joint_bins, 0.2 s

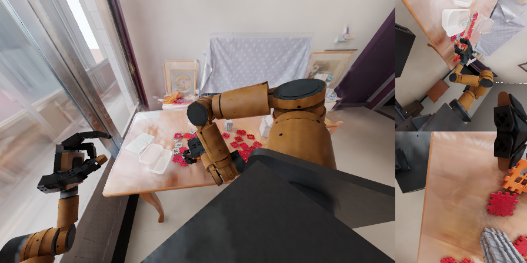R joints -21 96 108 104 50 -114 2, 488 -348 18, -9 -4 -99, -56 83 2, 62, tips -94 -71 151, -113 -135 150, -88 -154 152, -38 -90 41, -19 -109 34. L joints -90 -103 -95 93 21 43 89, 523 40 329, -39 -92 2, 92 -39 10, 69, tips -93 70 152, -117 143 154, -92 160 151, -37 91 42, -18 109 35. Torso joints 477. Base. Head -38 42. Camera 79 -39 686, 59 -46 -66, -61 -79 0

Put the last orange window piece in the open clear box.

128 128 127 128 128 128 129 82 129 127 127 128 129 126 137 140 126 128 128 128 128 128 128 128 128 128 128 128 128 128 115 128 128 128 128 128 128 128 128 128 128 128 128 128 128 128 128 128 128 128 128 128
